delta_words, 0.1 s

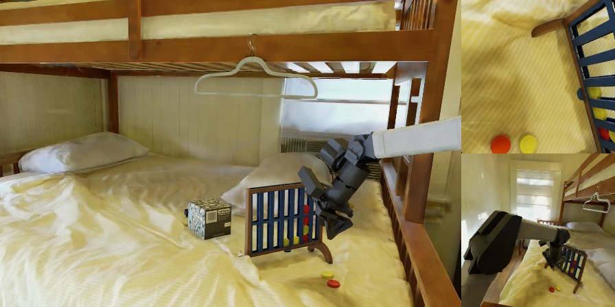R 264 339 765, -41 88 24, -13 -31 94, 47. Camera 482, 1 19 98, 100 -3 0

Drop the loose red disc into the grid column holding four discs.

R right 8 down 41 near 8 tipnear 4 ccw 7 tipright 11 close 1
